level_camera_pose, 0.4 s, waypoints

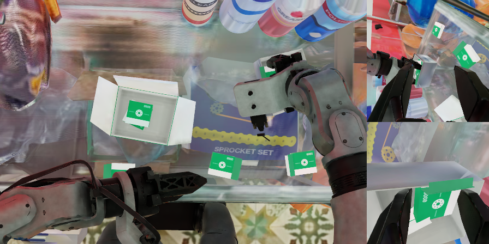R 183 665 81, -8 97 24, -26 -26 93, 43. L 39 575 -82, 90 43 6, -39 86 -32, 43. Camera 699, 5 100 1, 100 -5 0
R546666270492597524474474593043 L510644230590543506461586468043

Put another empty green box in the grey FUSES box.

R546666270492597524474474593034 L510644230590543507461586468042
